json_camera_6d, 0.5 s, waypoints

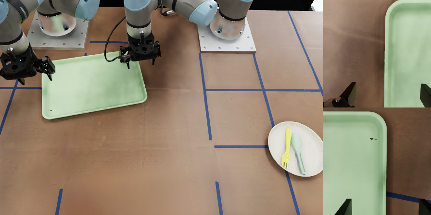R -438 -93 873, -5 50 86, -97 18 -16, 87. L -80 -159 932, -5 50 87, -97 18 -16, 88. Camera 801, 5 -50 -87
{"right": {"position": [-0.438, -0.093, 0.873], "rotation": [0.235, 0.848, -0.476, -0.971, 0.179, -0.161], "gripper": 0.087}, "left": {"position": [-0.080, -0.159, 0.932], "rotation": [0.236, 0.848, -0.474, -0.971, 0.182, -0.157], "gripper": 0.088}}

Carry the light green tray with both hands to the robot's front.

{"right": {"position": [-0.440, -0.080, 0.898], "rotation": [0.235, 0.848, -0.475, -0.970, 0.179, -0.162], "gripper": 0.038}, "left": {"position": [-0.083, -0.148, 0.958], "rotation": [0.236, 0.847, -0.476, -0.971, 0.182, -0.158], "gripper": 0.039}}
